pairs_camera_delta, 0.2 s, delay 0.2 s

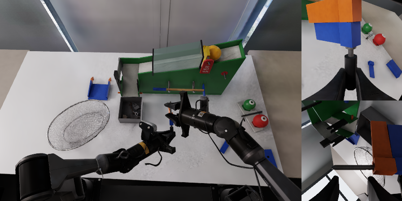R 67 35 658, -66 -18 73, 10 94 33, 36. L 81 134 715, 76 -30 57, 64 22 -74, 14. Camera 875, -2 -46 -89

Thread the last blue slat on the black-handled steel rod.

R: position x=+28 y=+8 z=-22 rotation rx=-0.6 ry=+0.9 rz=-0.2 grip=+1 | L: position x=+0 y=+0 z=+0 rotation rx=+0.1 ry=+0.0 rz=+0.0 grip=-14
